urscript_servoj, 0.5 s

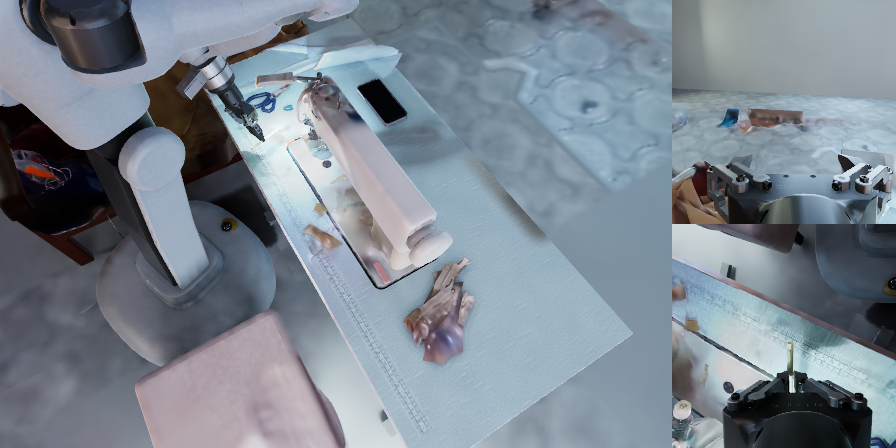R joints -164 -72 80 120 -27 -18 -83, 247 -165 65, 12 -39 -92, -1 92 -39, 6. L joints 86 -78 -33 -116 -11 27 4, 536 218 202, 95 -14 -29, -15 -99 -1, 102. Camera -165 -776 945, 35 31 -89, 65 -76 -1
servoj([-2.8635, -1.2511, 1.3954, 2.0873, -0.4736, -0.3207, -1.4469]) # right
rq_move(239) # right
servoj([1.4948, -1.3562, -0.5841, -2.0322, -0.1882, 0.4639, 0.0699]) # left
rq_move(0) # left

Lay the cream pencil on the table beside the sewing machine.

servoj([-2.8145, -1.2640, 1.3966, 1.7886, -0.2813, -0.3448, -1.2788]) # right
rq_move(255) # right
